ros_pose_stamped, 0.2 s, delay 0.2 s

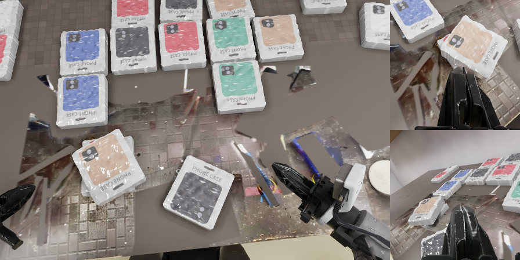R 239 -147 177, 63 78 -6, 71 -60 -37, 0. L 188 265 165, 70 -38 -61, -44 -90 4, 0. Camera 101 -14 680, 37 2 -93, 4 -100 0
right_pose: {position: {x: 0.2389, y: -0.1473, z: 0.1769}, orientation: {x: -0.703, y: -0.182, z: -0.552, w: 0.409}}
right_gripper: {position: 0.0000}
left_pose: {position: {x: 0.1877, y: 0.2650, z: 0.1655}, orientation: {x: 0.875, y: -0.195, z: 0.426, w: 0.120}}
left_gripper: {position: 0.0000}

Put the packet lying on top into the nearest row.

right_pose: {position: {x: 0.2480, y: -0.1223, z: 0.1713}, orientation: {x: -0.693, y: -0.210, z: -0.535, w: 0.434}}
left_pose: {position: {x: 0.1924, y: 0.2630, z: 0.1595}, orientation: {x: 0.872, y: -0.207, z: 0.427, w: 0.118}}
